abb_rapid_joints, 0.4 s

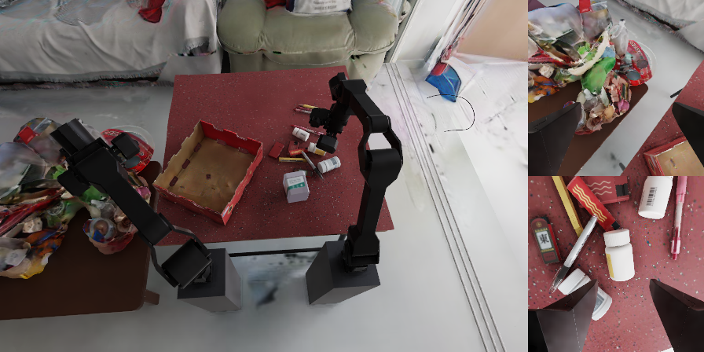R joints 1 117 96 -66 -7 -63, 402 -205 87, 6 12 -99, 90 -44 0, 50. L joints 43 69 68 -43 1 0, 254 459 248, 53 46 -71, 67 -74 2, 86. Camera -174 43 879, 49 -2 -87, -6 -100 -1
T_ROB_R: MoveAbsJ [0.7,116.5,95.9,-65.8,-6.7,-63.1], vmax, fine, tool0;
T_ROB_R: g_MoveTo 49.7;
T_ROB_L: MoveAbsJ [42.9,69.2,67.5,-43.5,1.1,-0.2], vmax, fine, tool0;
T_ROB_L: g_MoveTo 86.0;

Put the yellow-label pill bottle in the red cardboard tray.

T_ROB_R: MoveAbsJ [1.4,117.4,95.2,-64.3,-6.7,-64.7], vmax, fine, tool0;
T_ROB_R: g_MoveTo 50.7;
